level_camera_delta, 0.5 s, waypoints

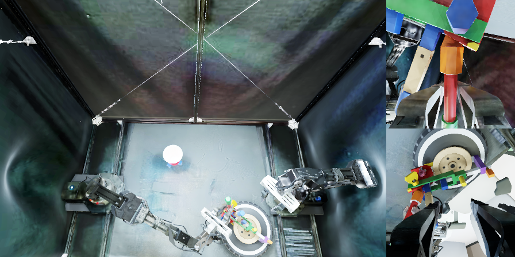R 324 969 127, -14 95 -28, 62 -13 -77, 42. L 181 1049 134, 69 14 71, -71 32 63, 13. Camera 1238, 2 90 44, 100 -2 0

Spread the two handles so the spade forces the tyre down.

R499497500500499500501 L500497502500499499487
